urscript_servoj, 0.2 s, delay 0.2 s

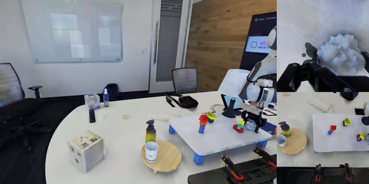R joints -33 46 -8 -110 10 154 40, 442 -403 108, -4 1 -100, 100 1 -4, 77. Camera -146 612 662, 90 -28 -34, -29 -96 3
servoj([-0.5843, 0.8028, -0.1426, -1.9198, 0.1670, 2.6926, 0.6998])
rq_move(33)

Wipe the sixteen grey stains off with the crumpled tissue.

servoj([-0.6186, 0.8053, -0.1520, -1.9164, 0.1591, 2.6894, 0.6679])
rq_move(148)
